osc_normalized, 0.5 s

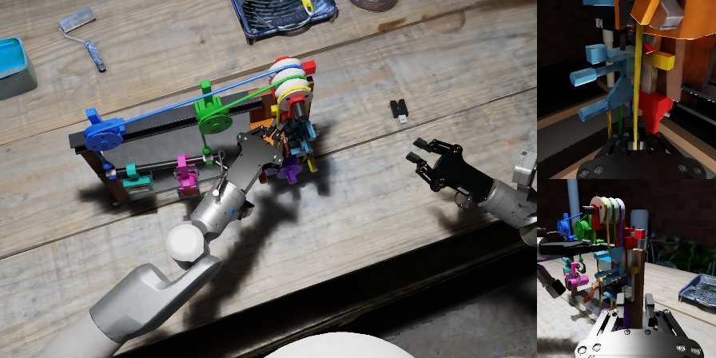R 396 -333 287, 73 66 17, 67 -74 0, 23. L 509 -111 309, 62 -79 2, 79 62 0, 5. Camera 119 34 1067, 37 -12 -92, -31 -95 0

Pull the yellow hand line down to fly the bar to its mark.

[0.000, 0.000, 0.000, 0.000, 0.000, 0.000, 0.31, 0.001, 0.000, -0.028, 0.000, 0.000, 0.000, 1.00]
